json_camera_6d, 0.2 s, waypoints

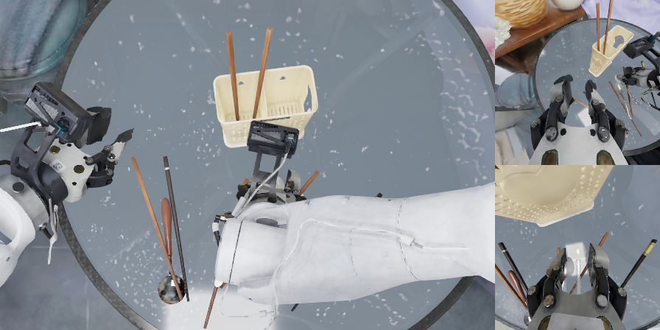R 42 27 913, 10 -35 93, 98 18 -4, 40. L -174 -46 757, 54 -58 61, 79 59 -14, 23. Camera 943, 0 -22 -97
{"right": {"position": [0.042, 0.027, 0.913], "rotation": [0.154, -0.919, -0.364, 0.983, 0.181, -0.041], "gripper": 0.040}, "left": {"position": [-0.174, -0.046, 0.757], "rotation": [0.283, -0.564, -0.776, 0.793, 0.593, -0.142], "gripper": 0.023}}

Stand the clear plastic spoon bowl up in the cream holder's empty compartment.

{"right": {"position": [0.041, 0.028, 0.916], "rotation": [0.154, -0.919, -0.363, 0.983, 0.181, -0.040], "gripper": 0.041}, "left": {"position": [-0.174, -0.046, 0.757], "rotation": [0.282, -0.564, -0.776, 0.793, 0.593, -0.142], "gripper": 0.024}}
